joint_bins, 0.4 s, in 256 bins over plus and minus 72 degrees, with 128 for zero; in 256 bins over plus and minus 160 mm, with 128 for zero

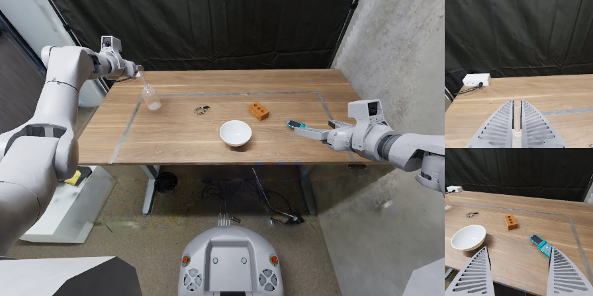R joints -75 -18 27 -155 18 -77 23, 477 -281 207, 79 20 -58, 25 -97 0, 118. L joints 11 30 5 -67 -18 48 -17, 838 414 219, 84 -6 -53, -7 -100 0, 14. Base. Head 0 53. Camera 53 25 658, 60 1 -80, 0 -100 -1

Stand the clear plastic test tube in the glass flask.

128 128 128 128 128 128 128 252 131 125 130 141 130 112 127 19 128 128 128 128 128
